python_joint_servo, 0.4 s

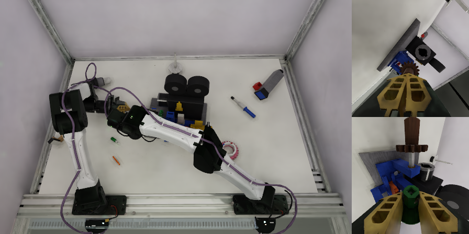R joints 65 145 143 -84 46 -15, 314 97 133, 67 -26 -70, 70 -9 71, 24. L joints 11 138 96 -85 74 0, 389 221 78, 3 -97 -22, 64 -16 76, 0. Camera -159 -4 966, 49 2 -87, 0 -100 -2
right.servo_j([1.138, 2.525, 2.489, -1.472, 0.807, -0.262])
right.gripper.move(0.024)
left.servo_j([0.197, 2.407, 1.673, -1.487, 1.294, -0.002])
left.gripper.move(0.000)

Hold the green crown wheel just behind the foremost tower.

right.servo_j([1.138, 2.525, 2.490, -1.472, 0.807, -0.262])
right.gripper.move(0.000)
left.servo_j([0.201, 2.424, 1.672, -1.555, 1.324, -0.006])
